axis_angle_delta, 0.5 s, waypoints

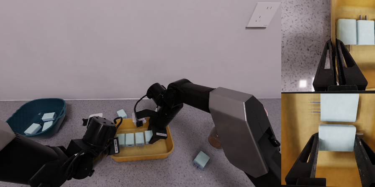R 400 -12 39, -3 36 -93, 100 7 0, 47. L 360 143 64, 68 -7 -73, 7 -98 16, 7. Camera 120 31 489, 77 -1 -64, -1 -100 0

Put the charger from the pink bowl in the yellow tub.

right position: 0.2 0.2 -1.0; rotation: -0.25 -0.93 -0.25 0.5; gripper: 0.2
left position: -0.1 -0.1 0.1; rotation: 0.76 -0.49 0.42 0.5; gripper: 0.1
